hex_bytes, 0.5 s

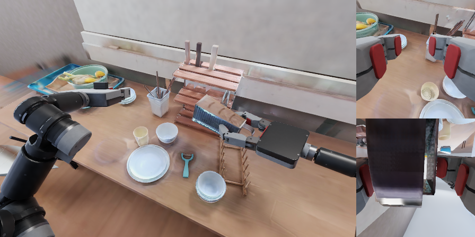R 184 488 463, -73 23 65, -67 -1 -75, 43. L -252 435 600, 7 51 86, 100 0 -8, 60. Base. Camera 741, 0 71 71, 100 0 0

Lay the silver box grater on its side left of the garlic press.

800800800800800800FAD80080080080080080072C86A92A883
